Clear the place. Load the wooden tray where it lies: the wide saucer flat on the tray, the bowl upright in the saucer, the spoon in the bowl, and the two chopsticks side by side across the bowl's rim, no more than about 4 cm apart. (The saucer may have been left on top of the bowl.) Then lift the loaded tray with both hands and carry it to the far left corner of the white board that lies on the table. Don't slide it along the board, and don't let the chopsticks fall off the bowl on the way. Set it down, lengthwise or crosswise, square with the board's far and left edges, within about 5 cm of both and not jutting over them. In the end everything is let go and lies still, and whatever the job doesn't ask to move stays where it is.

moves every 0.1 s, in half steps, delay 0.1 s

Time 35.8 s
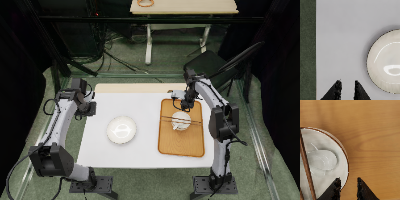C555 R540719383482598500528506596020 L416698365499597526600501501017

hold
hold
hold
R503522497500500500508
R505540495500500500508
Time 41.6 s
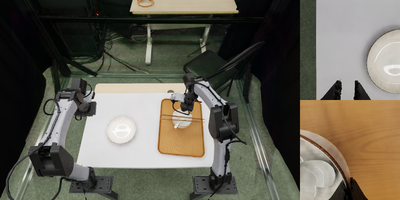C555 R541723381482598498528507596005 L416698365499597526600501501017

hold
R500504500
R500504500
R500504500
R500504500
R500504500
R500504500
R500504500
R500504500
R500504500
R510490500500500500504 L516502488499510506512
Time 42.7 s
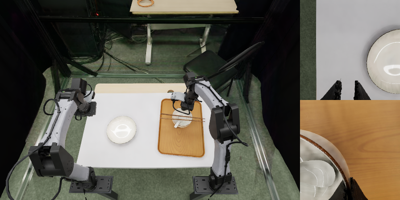C555 R541722381482598499528506596005 L416698365499597526600501501017

R520478500 L532502479497518513512
R539466500 L550512467494528520507
R557454500 L560518456493536526500
R571450497 L557526451496538529500
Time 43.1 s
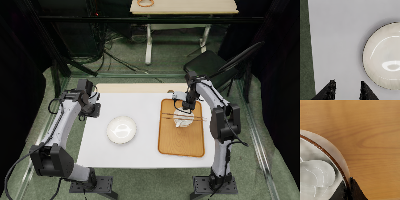C555 R544720382482598499528506596005 L422699363497597524600505492028

R574450492 L551530450497538533500
R573454488 L546532455501536533500
R573458488 L545530462505536534500
R575462486 L546532466509534533500
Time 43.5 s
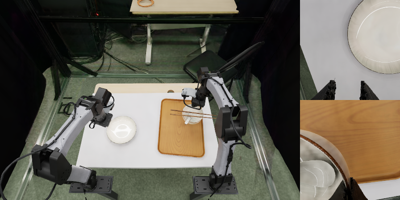C555 R556714383482598500530505595005 L433706353489597520593517469028

R577466487 L549530473513534532500
R573472486 L551530479517532529500
R566480486496494501500 L550530483518528527500
R550496487496494501500 L552534483520528526500
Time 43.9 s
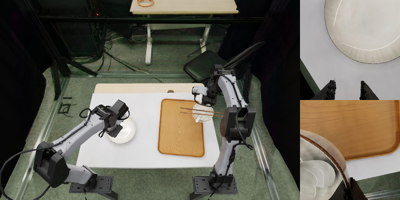C555 R569710383482598501530504595005 L442712346479595524580531448028

R538510488494494501500 L552538483522528526500
R520516488494494501500 L553546482522528528500
R508514488494496499500 L553548482522526528500
R500514490492498500500 L536532496520516518500
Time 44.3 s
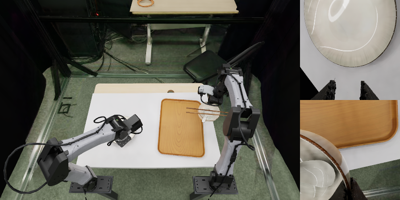C555 R575709383482598502528503596005 L452718340473590534563543436028

R500514490492498502500 L531528500521512514500
R500514490492500502500 L529526500521512512500
R500514490492500502500 L530530496521514514500
R498514490492500502500 L523524495517512513500
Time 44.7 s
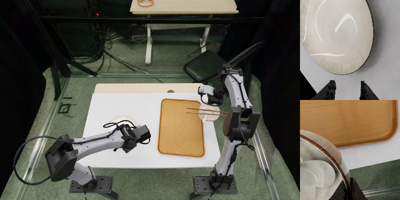C555 R576709383482598502528503596005 L458723337471586542553551432028

R498514490492500502500 L516520501516508509500
R498514492494500501500 L513518503516506509500
R499514494 L513522501516508509500
R499512496 L511520502514508509500
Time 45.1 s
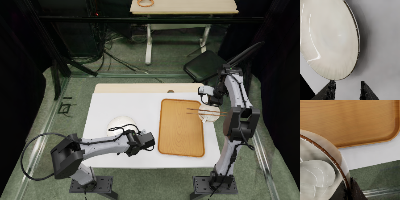C555 R575709382482598501527504596005 L461726336470583547546556431028

R500506500 L509518502514508507500
R500506500 L509516504514506507500
R500504500 L511518502514506507500
R500504502 L508516500514506507500
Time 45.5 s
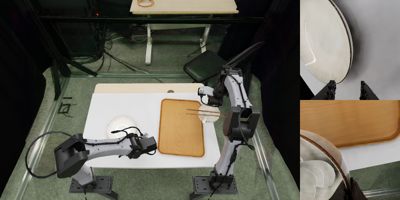C555 R575710381482598500527505596005 L463729335470581551542559431028

L505510503511504506500
L501506504511502504500
L499504506511500504500
L497504505509500504500
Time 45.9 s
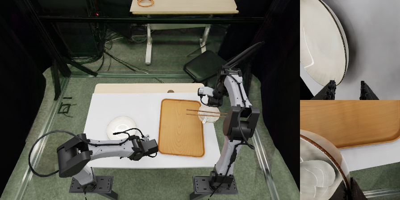C555 R575711381482598499527506596005 L464730334471580553540560431028

L497504505509500504500
L497504505509500504500
L497504503507500505500
hold
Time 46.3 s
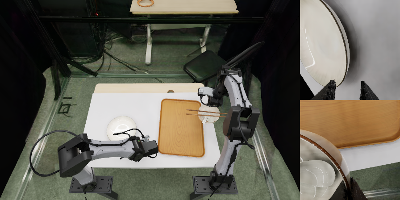C555 R575711381482598499527506596005 L463730335470578554539562432028

hold
hold
hold
hold
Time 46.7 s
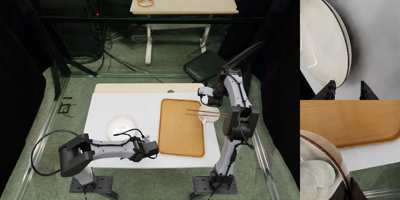C555 R575711381482598499527506596005 L463730335469577556538564434028

hold
L495516513
L489528523
L487530527
L490528531
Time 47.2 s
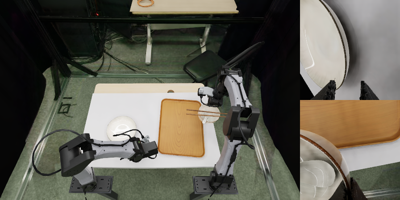C555 R575711381482598499527506596005 L462733336469577556538564433028

L496522529
L498520527
L499518523
L498514521
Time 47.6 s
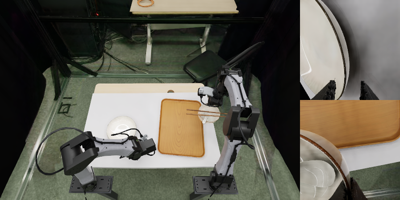C555 R575710381482598499527506596005 L461737339469577556539564433028

L498514519
L496512519
L494514520
L496510517
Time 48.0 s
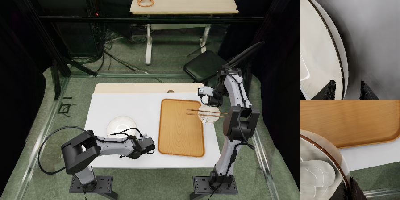C555 R575710381482598499527506596005 L460739341469577556539564433028

L497506515
L500502510
L500500508
L497500507
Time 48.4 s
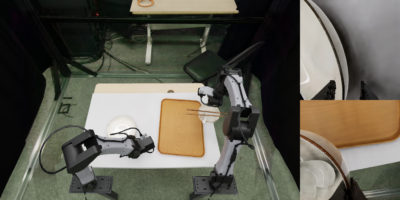C555 R575710381482598499527506596005 L460740342470577556539564433028

L497500507
L497500507
L499500504
hold
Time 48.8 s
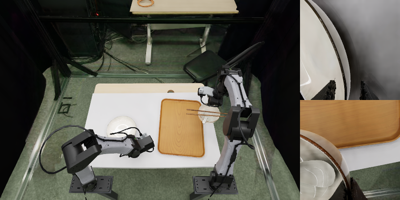C555 R575710381482598499527506596005 L460740342469577556538564433028

hold
hold
L500500500500500500472
L500500500500500500472
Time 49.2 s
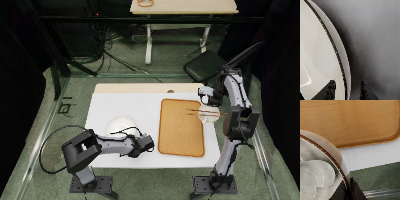C555 R575710381482598499527506596005 L460740343469577556537564433020

L500500500500500500490
L502500500498500500495
L500500500498500500495
L500500500498500500495
L500490500
L502480500
L500468500
L500456500
